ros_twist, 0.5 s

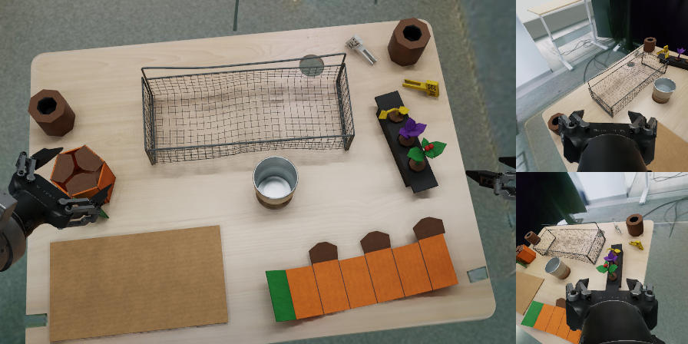R 380 -334 191, 53 47 -71, 32 -88 -36, 74. L 425 261 238, 64 -40 -66, -65 -74 -17, 87. Camera 100 46 1077, 33 -4 -94, -11 -99 0

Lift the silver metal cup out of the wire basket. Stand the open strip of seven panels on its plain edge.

right_twist: {linear: {x: -0.064, y: 0.008, z: -0.097}, angular: {x: 0.39, y: 0.52, z: 0.18}}
right_gripper: {position: 0.053}
left_twist: {linear: {x: 0.004, y: -0.100, z: -0.042}, angular: {x: 0.34, y: 0.04, z: -0.62}}
left_gripper: {position: 0.073}
